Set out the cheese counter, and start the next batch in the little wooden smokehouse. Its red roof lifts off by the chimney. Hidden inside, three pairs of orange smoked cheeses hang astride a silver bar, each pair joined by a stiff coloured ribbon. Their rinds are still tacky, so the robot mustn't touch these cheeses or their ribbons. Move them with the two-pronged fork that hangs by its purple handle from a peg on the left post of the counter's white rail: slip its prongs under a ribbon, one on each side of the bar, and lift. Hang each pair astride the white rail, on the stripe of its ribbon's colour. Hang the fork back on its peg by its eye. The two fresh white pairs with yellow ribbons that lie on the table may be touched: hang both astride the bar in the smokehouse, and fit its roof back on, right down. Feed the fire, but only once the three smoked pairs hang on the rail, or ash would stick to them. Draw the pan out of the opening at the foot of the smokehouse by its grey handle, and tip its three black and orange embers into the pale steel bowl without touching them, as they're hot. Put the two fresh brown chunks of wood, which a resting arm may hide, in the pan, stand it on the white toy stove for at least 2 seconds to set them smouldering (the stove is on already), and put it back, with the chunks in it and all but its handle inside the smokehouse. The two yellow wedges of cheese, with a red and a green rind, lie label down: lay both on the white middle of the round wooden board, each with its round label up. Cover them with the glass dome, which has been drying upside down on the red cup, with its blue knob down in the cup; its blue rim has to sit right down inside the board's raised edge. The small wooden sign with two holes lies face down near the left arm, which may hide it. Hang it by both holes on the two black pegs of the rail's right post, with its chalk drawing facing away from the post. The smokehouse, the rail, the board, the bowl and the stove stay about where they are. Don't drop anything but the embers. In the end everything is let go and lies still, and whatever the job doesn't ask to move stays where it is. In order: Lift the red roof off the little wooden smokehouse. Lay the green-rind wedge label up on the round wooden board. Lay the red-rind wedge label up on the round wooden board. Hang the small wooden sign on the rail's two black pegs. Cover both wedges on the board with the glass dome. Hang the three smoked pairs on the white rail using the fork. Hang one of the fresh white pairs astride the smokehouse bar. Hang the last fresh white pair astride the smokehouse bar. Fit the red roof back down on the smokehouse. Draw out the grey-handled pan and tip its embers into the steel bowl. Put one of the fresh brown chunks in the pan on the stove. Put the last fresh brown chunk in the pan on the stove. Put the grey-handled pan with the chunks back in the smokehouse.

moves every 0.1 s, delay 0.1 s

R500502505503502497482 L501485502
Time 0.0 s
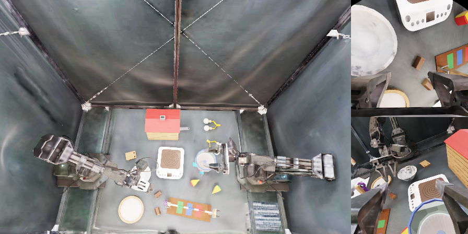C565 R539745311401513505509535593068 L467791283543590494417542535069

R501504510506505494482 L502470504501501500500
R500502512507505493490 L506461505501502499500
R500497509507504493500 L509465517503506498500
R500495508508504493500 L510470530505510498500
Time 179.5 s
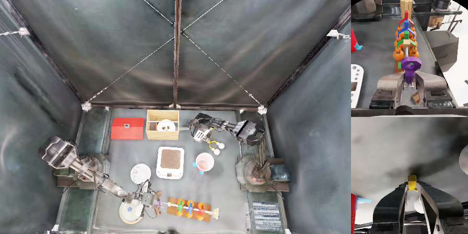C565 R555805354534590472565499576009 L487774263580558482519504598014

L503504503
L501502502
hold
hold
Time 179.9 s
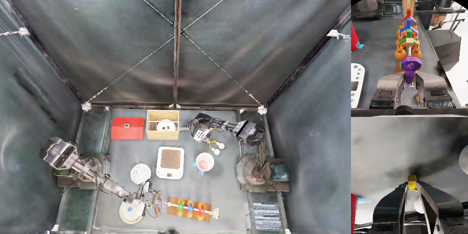C565 R555805354534590472565499576009 L488776264580558483518504598014

hold
hold
R500486500 L502500500
R500471500 L505500499
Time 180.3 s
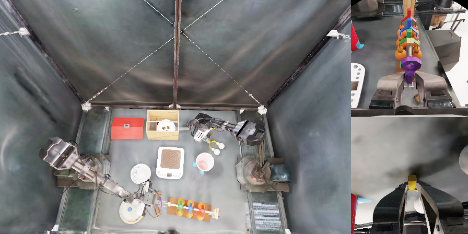C565 R555804354534590472565499576009 L488776264580558483518504598014

R499459501502498505492 L505500499
R497456502504496509492 L504500500
R497456502505495511492 L503500499
R500473499502497507492 L502500499
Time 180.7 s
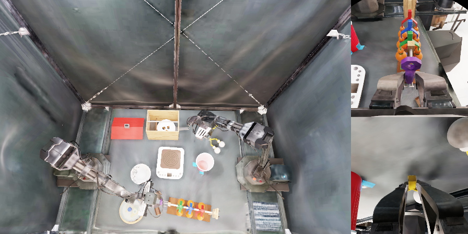C565 R554791354529593476562501578009 L490776264580558484518503598014

R502474498502497507492 L502500499
R502470498502496509492 L503500498
R501462499503495511492 L503500499
R501474499502497507492 L502500499
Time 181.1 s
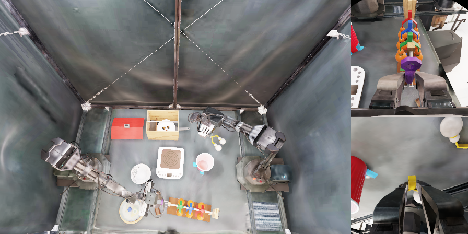C565 R554779354519596481558504582009 L491776264580558484518503598014

R501474499502497507492 L503500499
R500469498502496509492 L505501498
R499461499503495511492 L507501498
R498471501503497509492 L505501499
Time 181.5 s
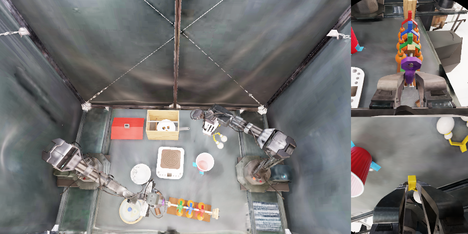C565 R555768353510598485553507585009 L492776263580558484518503598014

R494471502503496510492 L504501499
R491466503504495512492 L504501499
R489461504505495513492 L504502498
R480464506505494515492 L502503498
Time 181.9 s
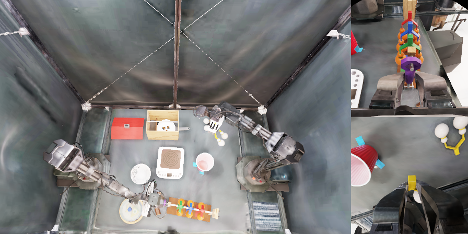C565 R555757353499599490547510588009 L494777263580558484518503598014

R471468508505493516492 L501503499
R472475508504494514492 L500503499
R466482510504495513492 L499502499
R460488511505495514492
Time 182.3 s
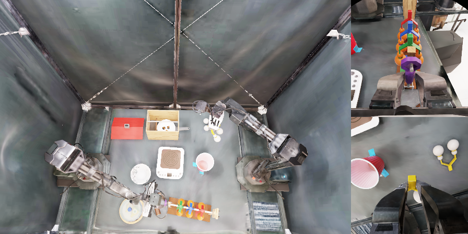C565 R548747355483598495538511592009 L495777263580558484518503598014

R454492512504494514492
R465498508502495509492
R465499507502496508492
R459500509503495510492
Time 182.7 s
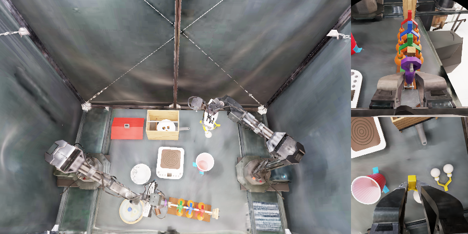C565 R538744358471596498533511594009 L495777263580558484518503598014

R452498510504494512492
R463500507502495509492
R463500507502495509492
R458499509503495511492
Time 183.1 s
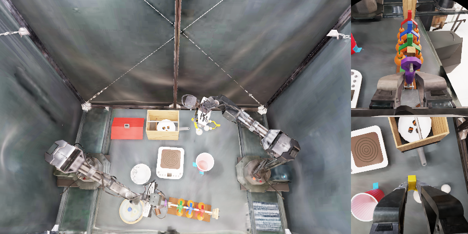C565 R526743362460592501526510596009 L495777263580558483518503598014

R451498510503495513492
R463499506502496509492
R463499507502496509492
R458497509503495511492
